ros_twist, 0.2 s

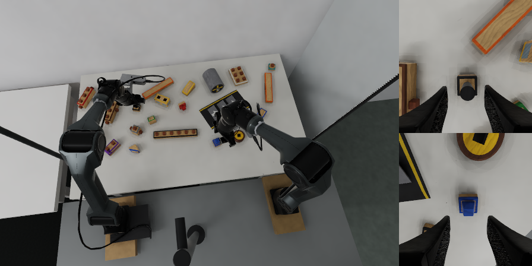R 263 -101 72, -5 21 -98, -96 -29 -1, 49. L 462 257 56, 26 -6 -96, -23 -97 0, 49. Camera -46 -5 908, 37 -2 -93, -9 -100 -2

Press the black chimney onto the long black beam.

right_twist: {linear: {x: 0.000, y: 0.000, z: 0.000}, angular: {x: 0.00, y: 0.00, z: 0.00}}
right_gripper: {position: 0.049}
left_twist: {linear: {x: 0.007, y: 0.005, z: -0.052}, angular: {x: 0.00, y: 0.00, z: 0.00}}
left_gripper: {position: 0.049}
